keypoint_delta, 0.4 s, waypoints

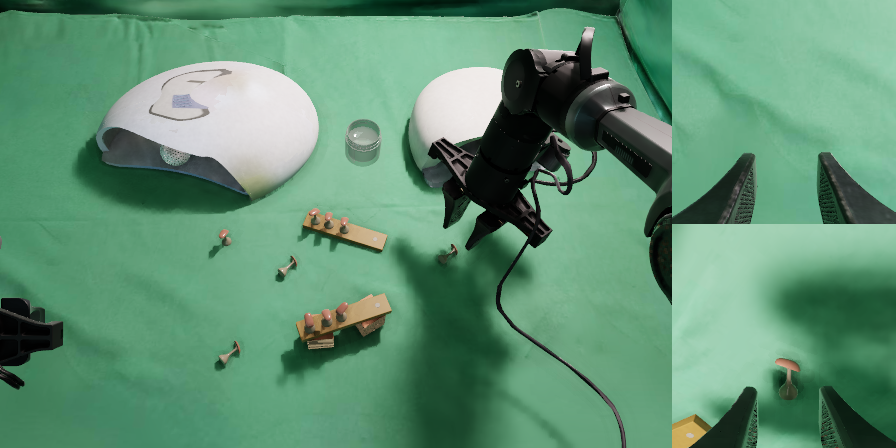R 151 631 362, -20 97 -16, 64 0 -77, 29. L -298 527 206, 0 86 50, 100 0 0, 30. Camera 681, 0 86 50, 100 0 0

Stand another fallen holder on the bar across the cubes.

R493535496498500502505500496 L500500500496500499505500499
